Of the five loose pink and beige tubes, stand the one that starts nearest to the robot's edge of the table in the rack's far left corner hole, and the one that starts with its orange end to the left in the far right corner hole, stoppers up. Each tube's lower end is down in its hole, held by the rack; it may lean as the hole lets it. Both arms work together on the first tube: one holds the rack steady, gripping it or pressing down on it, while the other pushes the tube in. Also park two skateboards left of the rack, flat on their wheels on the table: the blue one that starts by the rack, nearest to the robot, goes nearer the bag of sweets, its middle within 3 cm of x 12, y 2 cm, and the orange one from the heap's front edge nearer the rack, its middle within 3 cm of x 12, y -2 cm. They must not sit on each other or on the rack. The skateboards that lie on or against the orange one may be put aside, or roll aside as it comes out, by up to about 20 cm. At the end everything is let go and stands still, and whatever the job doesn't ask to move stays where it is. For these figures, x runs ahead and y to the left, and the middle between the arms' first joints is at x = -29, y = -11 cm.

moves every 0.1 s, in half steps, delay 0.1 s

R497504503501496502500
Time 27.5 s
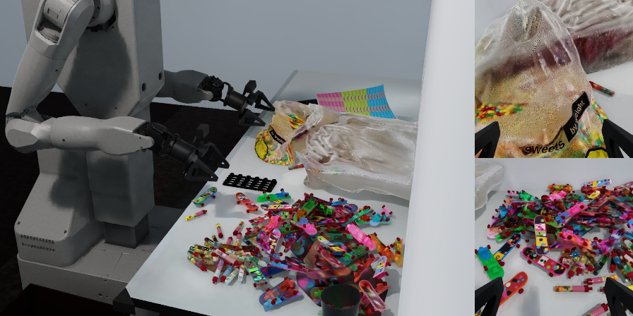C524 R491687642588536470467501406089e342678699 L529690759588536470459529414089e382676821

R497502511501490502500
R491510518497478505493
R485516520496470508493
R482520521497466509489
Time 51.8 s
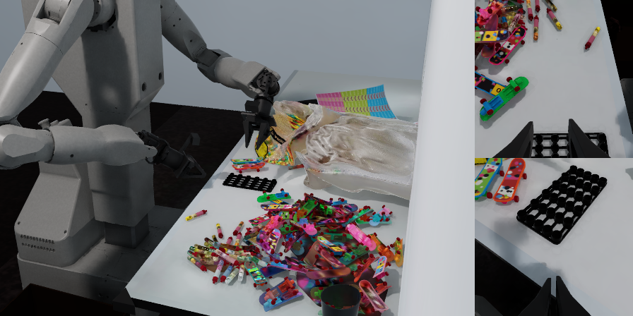C524 R475716696579558522527499404005e349658620 L511689687475570433406500534030e475666818

L452524451503520497500
L464512461500514500500
L464512461500512500500
L459520459503516497500
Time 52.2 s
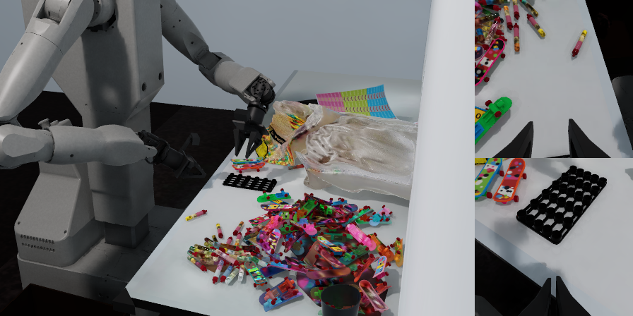C524 R475716696579558522527499404005e349658620 L503692680469571437410500544030e477667812

L456526451503518497500
L462512462500514500500
L464510461500514500500
L459520459503516497500
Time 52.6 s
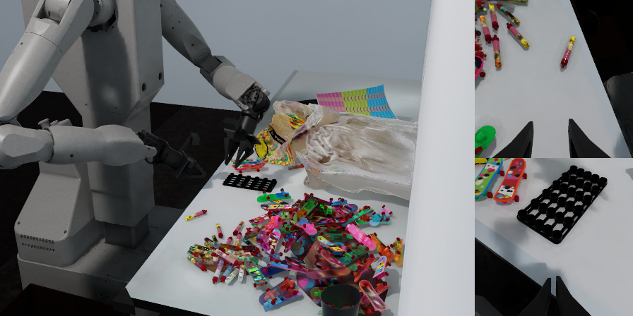C524 R475716696579558522527499404005e349658620 L495697672463572442415500553030e478668805

L458524451504518494500
L461510460500514500500
L461512460500514500500
L463524458501516497500
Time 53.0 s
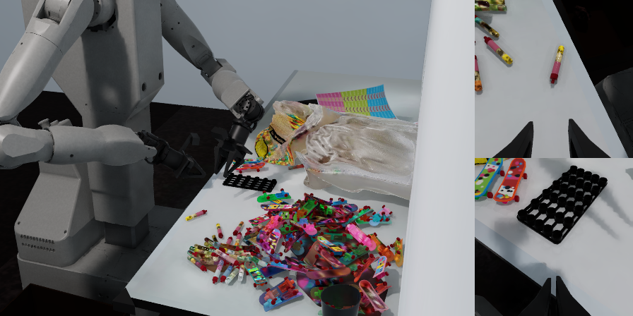C524 R475716696579558522527499404005e349658620 L487701665458574447421500562030e479668797

L458536455505520496500
L448534452504522499500
L456532456502518499500
L473528465499514498500
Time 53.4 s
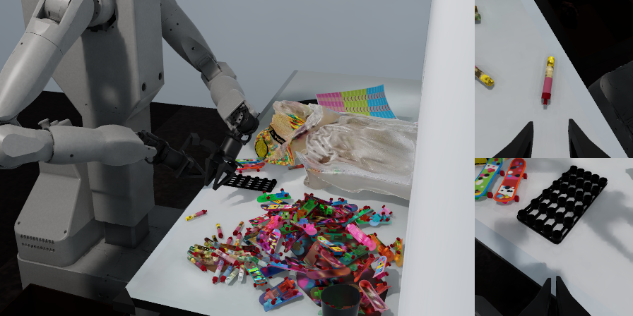C524 R475716696579558522527499404005e349658620 L481707659454576454429499570030e480668789

L481524475501510497500
L489524485502506499500
L490522489502506499500
L491520491
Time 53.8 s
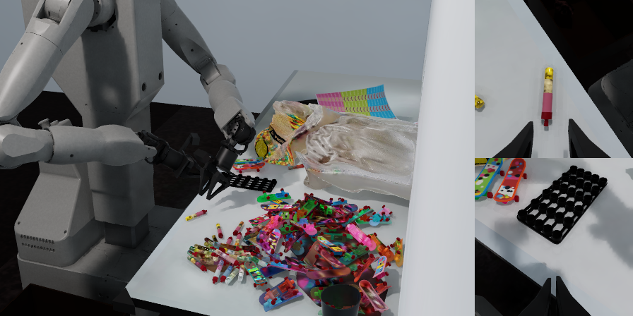C524 R475716696579558522527499404005e349658620 L477713654451576457434500575030e479669783

L489516491499504498500
L489512493499504498500
L492514494
L494516496
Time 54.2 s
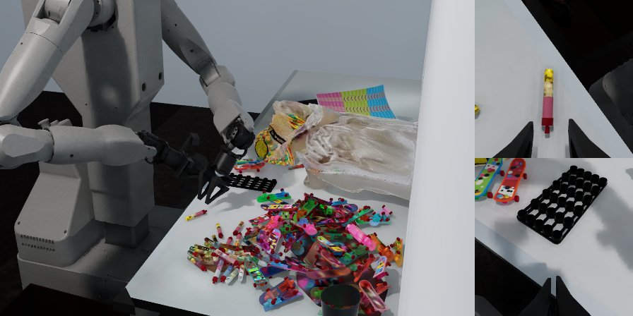C524 R475716696579558522527499404005e349658620 L476716653450576459436500577030e478669781

L494516496
L495512497
L496508499
L496504499
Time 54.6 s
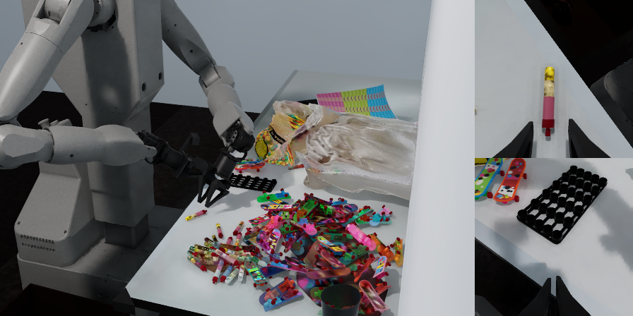C524 R475716696579558522527499404005e349658620 L475718652451577459436500577030e478669780

L495502497
L496502499
L496502499
L497502499
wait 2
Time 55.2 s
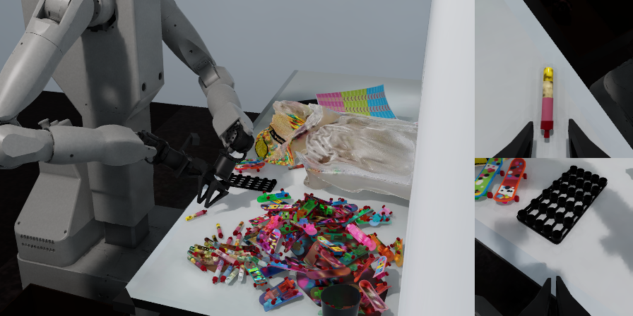C524 R475716696579558522527499404005e349658620 L475718652451577459436500577030e478669780

hold
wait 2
L499504496500502500500
L497508492
L497508492
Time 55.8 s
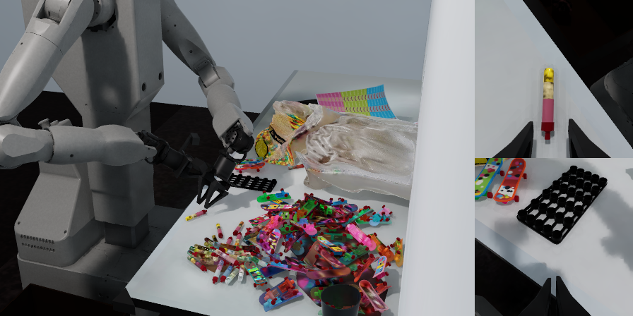C524 R475716696579558522527499404005e349658620 L475719652450577459437500577030e477669779

L497506491
L499510492
L500508494
L499510498
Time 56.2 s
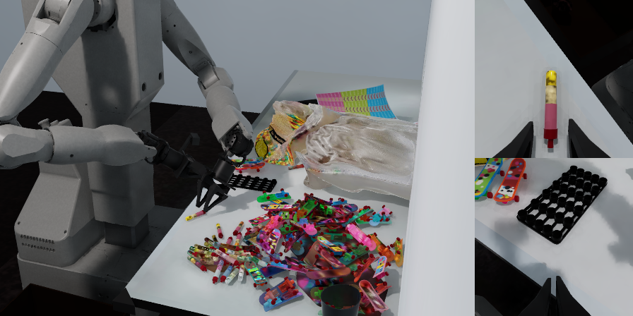C524 R475716696579558522527499404005e349658620 L474721650450577460437500578030e477670778

L499512498
L500512500
L500512500
L500512500
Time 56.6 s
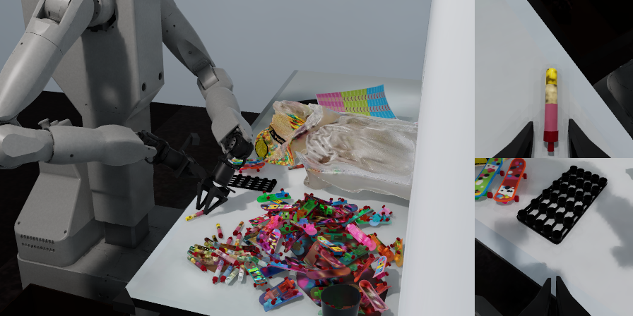C524 R475716696579558522527499404005e349658620 L474723650450577460437500578030e476670777

L502510499
L500512500
L499514498
L500500500
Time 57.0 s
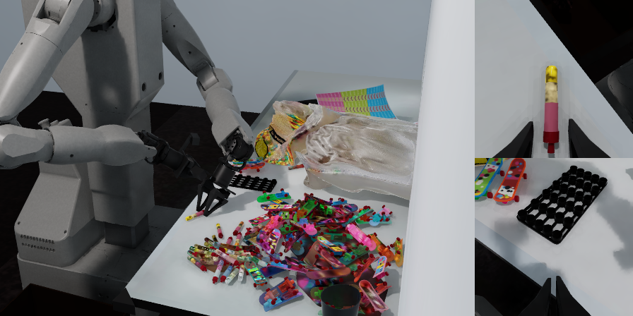C524 R475716696579558522527499404005e349658620 L474724650450576460437500578030e476670777

hold
hold
hold
L500502500500502500494
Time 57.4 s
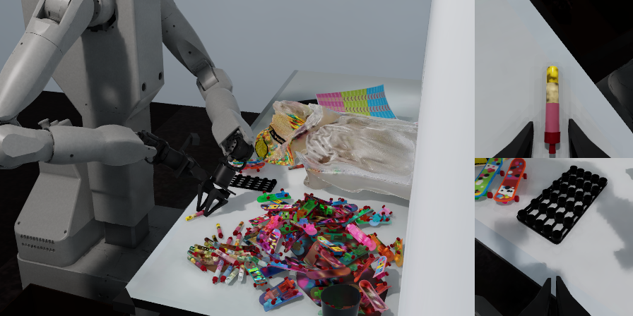C524 R475716696579558522527499404005e349658620 L475724650450576459437500578030e476670777

L498502501500502500494
L498502501500500500489
L499502503501500502489
L499502503501502502489
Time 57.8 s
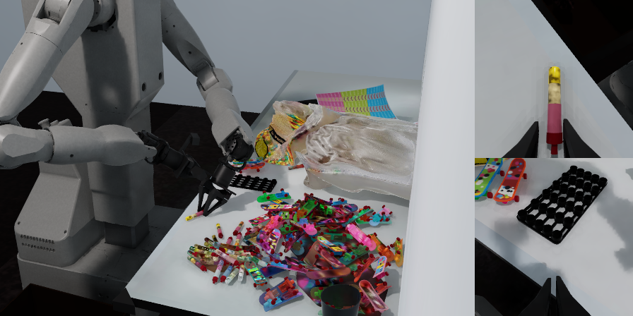C524 R475716696579558522527499404005e349658620 L475724650450576459437501578018e476670777

L499500503501502502492
L499502503500500500493
L499502503500500500493
L498500501500500500495
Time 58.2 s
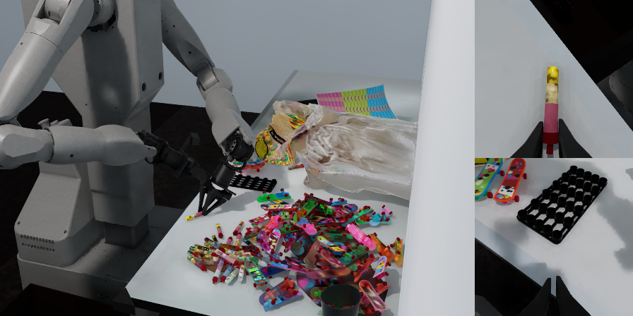C524 R475716696579558522527499404005e349658620 L475724650450576459438501578013e476670777

L497500499500500500504
L497460499
L500420500
L503432497
